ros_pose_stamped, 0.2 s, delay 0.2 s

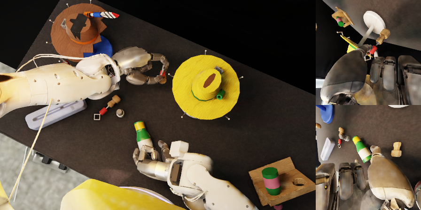R 294 95 65, 58 54 -62, 68 -73 0, 64, tips -51 -57 198, -50 -134 202, -22 -78 100, -2 -81 93, 16 -87 81. L 508 150 134, 12 -76 -64, 99 14 1, 13, tips -40 84 187, -39 110 193, -20 79 100, 0 81 94, 18 85 83. Camera 246 37 955, 20 10 -98, 45 -90 0
right_pose: {position: {x: 0.2937, y: 0.0947, z: 0.0645}, orientation: {x: -0.835, y: -0.331, z: -0.408, w: 0.161}}
right_gripper: {position: 0.0643}
right_thumb: {thumb_x: -0.0509, thumb_y: -0.0569, thumb_z: 0.1980}
right_index: {index_x: -0.0497, index_y: -0.1336, index_z: 0.2018}
right_middle: {middle_x: -0.0218, middle_y: -0.0780, middle_z: 0.0996}
right_ring: {ring_x: -0.0016, ring_y: -0.0808, ring_z: 0.0929}
right_little: {little_x: 0.0162, little_y: -0.0875, little_z: 0.0812}
left_pose: {position: {x: 0.5079, y: 0.1498, z: 0.1343}, orientation: {x: 0.597, y: 0.682, z: -0.272, w: 0.322}}
left_gripper: {position: 0.0129}
left_thumb: {thumb_x: -0.0401, thumb_y: 0.0838, thumb_z: 0.1873}
left_index: {index_x: -0.0390, index_y: 0.1096, index_z: 0.1928}
left_middle: {middle_x: -0.0196, middle_y: 0.0787, middle_z: 0.1003}
left_ring: {ring_x: -0.0001, ring_y: 0.0806, ring_z: 0.0937}
left_little: {little_x: 0.0183, little_y: 0.0851, little_z: 0.0827}

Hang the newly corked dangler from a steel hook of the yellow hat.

right_pose: {position: {x: 0.2938, y: 0.0945, z: 0.0645}, orientation: {x: -0.836, y: -0.331, z: -0.407, w: 0.161}}
right_gripper: {position: 0.0665}
right_index: {index_x: -0.0496, index_y: -0.1334, index_z: 0.2018}
right_middle: {middle_x: -0.0218, middle_y: -0.0781, middle_z: 0.0995}
right_ring: {ring_x: -0.0016, ring_y: -0.0808, ring_z: 0.0930}
left_pose: {position: {x: 0.5082, y: 0.1288, z: 0.1264}, orientation: {x: 0.606, y: 0.672, z: -0.283, w: 0.317}}
left_gripper: {position: 0.0000}
left_thumb: {thumb_x: -0.0401, thumb_y: 0.0838, thumb_z: 0.1874}
left_index: {index_x: -0.0389, index_y: 0.1095, index_z: 0.1928}
